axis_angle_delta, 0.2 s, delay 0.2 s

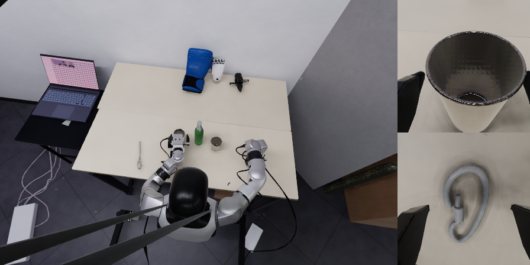R 302 -294 42, -6 -3 -100, 40 -91 1, 68. L 401 116 59, 94 11 -32, 12 -99 0, 81. Camera -96 -24 1053, 47 3 -88, 11 -99 2

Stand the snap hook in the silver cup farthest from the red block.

right position: 0.2 0.4 -1.2; rotation: 0.70 -0.58 -0.43 1.0; gripper: 6.9
left position: 0.1 0.1 0.2; rotation: -0.57 -0.82 -0.09 0.5; gripper: 8.2
